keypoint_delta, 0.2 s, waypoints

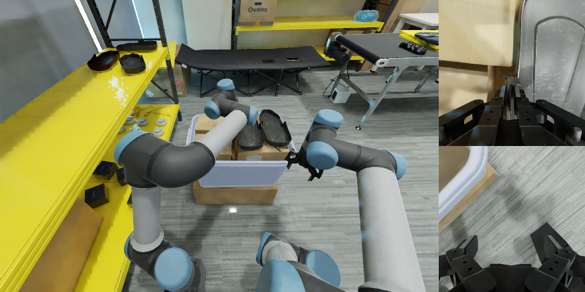R 330 632 445, -2 100 -1, 75 1 -66, 85. L 85 665 757, 23 97 1, 97 -23 8, 9. Camera 1240, -1 72 69, 100 2 0

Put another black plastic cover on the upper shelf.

R500500500 L498486500491502499509498501
